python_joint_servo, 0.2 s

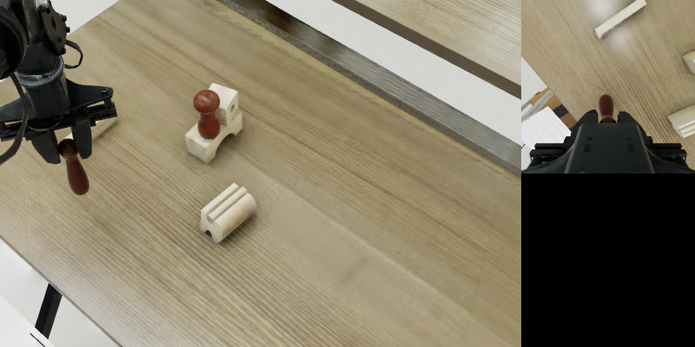R joints 42 -3 26 -1 69 -14, 199 175 112, -2 -2 -100, 83 -56 0, 17. Camera 32 -189 585, 44 36 -82, 64 -77 0
arm.servo_j([0.741, -0.049, 0.448, -0.014, 1.201, -0.249])
arm.gripper.move(0.017)

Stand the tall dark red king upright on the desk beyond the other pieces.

arm.servo_j([0.723, -0.082, 0.455, -0.014, 1.200, -0.254])
arm.gripper.move(0.010)
